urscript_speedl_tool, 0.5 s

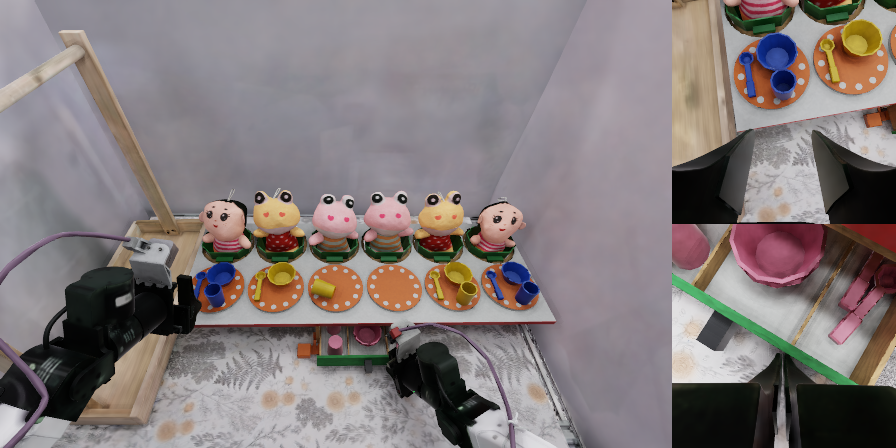R 148 783 307, -45 58 68, 85 3 53, 0. L -274 553 335, 13 50 86, 99 0 -15, 54. Camera 810, 2 71 70, 100 -3 0

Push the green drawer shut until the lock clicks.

speedl(in_tool([0.019, 0.031, 0.042, -0.01, -0.01, 0.01]), a=5) # right
rq_move(255) # right
speedl(in_tool([0.000, 0.000, 0.000, 0.00, 0.00, 0.00]), a=5) # left
rq_move(101) # left
